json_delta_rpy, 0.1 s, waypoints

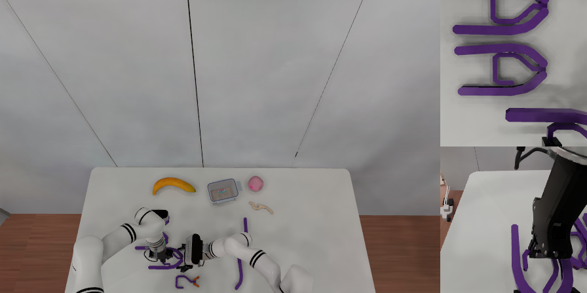R 313 113 57, 0 66 -75, 100 0 0, 64. L 310 180 63, -17 -1 -99, 0 -100 1, 6. Camera 67 -22 1351, 50 -1 -87, -1 -100 1

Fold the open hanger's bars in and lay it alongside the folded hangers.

{"right": {"position": {"x": -0.3, "y": 0.6, "z": 0.2}, "rotation": {"roll": 1.0, "pitch": 0.0, "yaw": 0.0}, "grip": 0.99}, "left": {"position": {"x": 0.7, "y": 0.7, "z": 0.2}, "grip": 0.00}}
